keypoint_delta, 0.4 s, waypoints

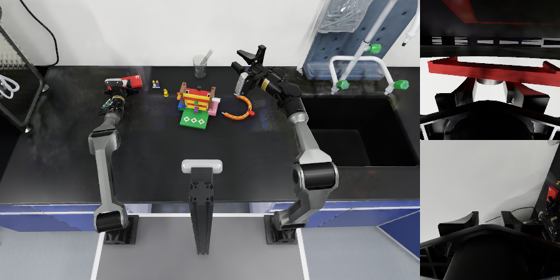R 105 611 665, -65 3 76, -22 95 -22, 36. L -415 986 897, -3 19 98, -100 2 -4, 40. Camera 1038, 2 87 50, 100 -2 0

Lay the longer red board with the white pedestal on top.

R500500500501496501499504499 L598408476573483505492484496
